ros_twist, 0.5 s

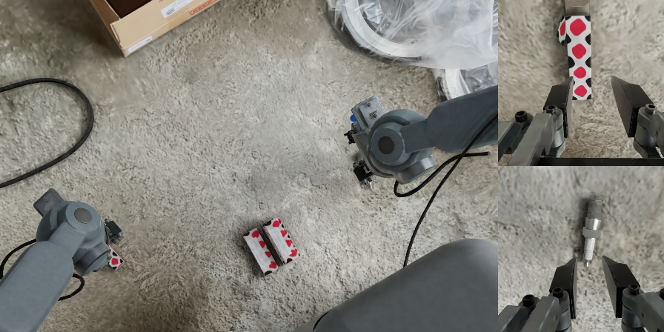R 235 -227 49, -1 0 -100, -3 -100 0, 24. L 349 264 54, 0 0 -100, 25 -97 0, 34. Camera 140 84 1476, 15 -8 -99, -48 -88 0

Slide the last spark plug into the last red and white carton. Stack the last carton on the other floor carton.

right_twist: {linear: {x: 0.000, y: -0.002, z: 0.000}, angular: {x: 0.00, y: 0.00, z: -0.33}}
right_gripper: {position: 0.024}
left_twist: {linear: {x: 0.010, y: 0.022, z: -0.008}, angular: {x: 0.00, y: 0.00, z: 0.02}}
left_gripper: {position: 0.033}
